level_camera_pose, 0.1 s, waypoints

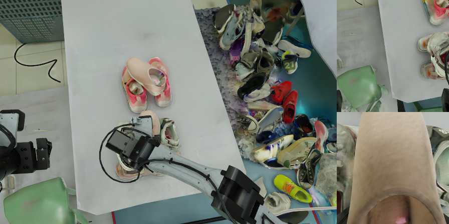R -70 896 230, 3 89 45, 99 -8 10, 56. L -333 627 149, -4 87 49, 100 1 6, 97. Camera 1052, 0 93 36, 100 0 0
R483724307503589545599492510056 L417657287496587549600501506097

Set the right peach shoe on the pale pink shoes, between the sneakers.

R483727307504589546599491509046 L417657287495587549600503506098
